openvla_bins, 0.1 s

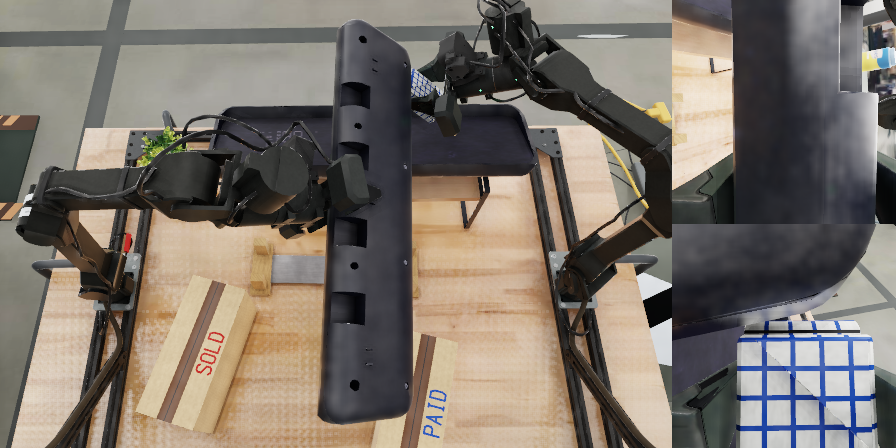R 130 -231 894, -88 4 48, 20 -87 45, 54. L 36 -32 719, 82 -5 56, 53 -26 -80, 54. Camera 1015, 0 -41 -91

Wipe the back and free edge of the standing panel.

128 123 130 128 128 128 125 128 128 128 128 128 128 125
